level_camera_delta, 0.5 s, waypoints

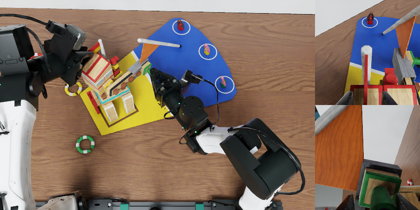R 11 723 375, -58 0 82, 0 100 0, 32. L -159 585 360, 57 51 65, 76 -1 -65, 21. Camera 893, 3 93 36, 100 -3 0

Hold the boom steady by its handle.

R498506502500499500498 L500500500500500500501
